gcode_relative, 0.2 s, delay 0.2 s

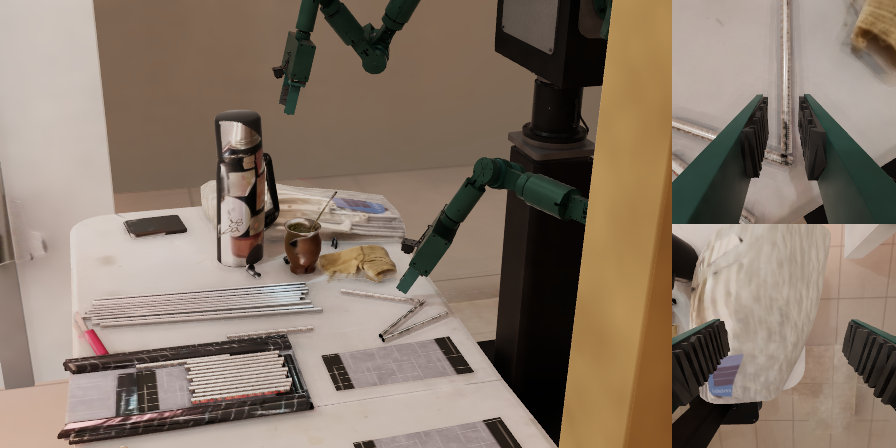R 441 -452 272, 24 2 -97, -5 -100 -3, 80. L 312 112 47, 42 -25 -87, -51 -86 0, 21. Camera 853 1692 915, -22 -89 -41, -97 24 0

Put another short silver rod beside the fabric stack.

T2 G91 G1 X-0.6 Y-0.1 Z-9.9 A0.0 B0.0 C0.0 S20.5
